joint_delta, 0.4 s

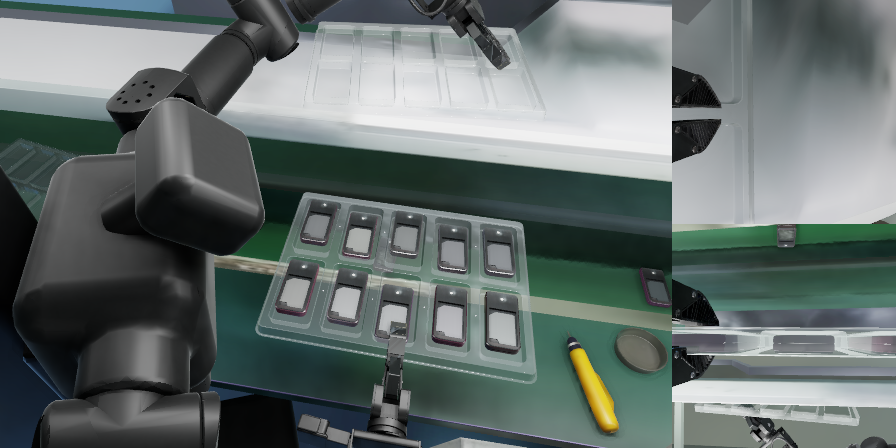R joints 12 -32 5 -115 57 -51 6, 324 -1 303, 34 94 -1, 2 1 100, 19. L joints -104 57 -67 -67 63 76 -22, 641 452 504, 68 -16 -71, -23 -97 0, 12. Camera 159 -400 1016, 11 67 -73, 99 -17 -1

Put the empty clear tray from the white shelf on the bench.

R456436461368281596676481 L375375373675343444255488
